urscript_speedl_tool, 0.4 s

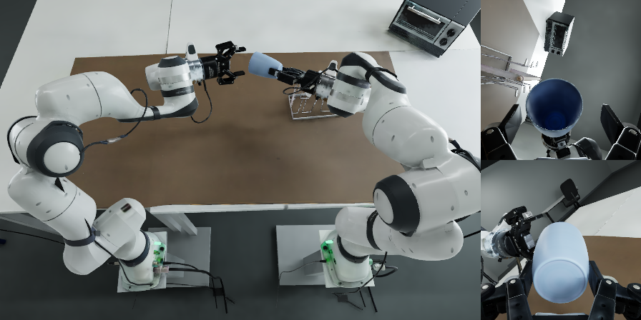R 110 774 703, -87 9 48, 45 57 69, 64. L 6 768 741, 92 15 36, 4 -95 30, 87. Camera 1074, -1 91 41, 100 1 0

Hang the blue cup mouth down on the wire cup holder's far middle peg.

speedl(in_tool([0.066, 0.071, -0.061, -0.44, -0.50, 0.09]), a=5) # right
rq_move(187) # right
speedl(in_tool([0.011, 0.016, -0.037, 0.01, 0.01, -0.01]), a=5) # left
rq_move(0) # left
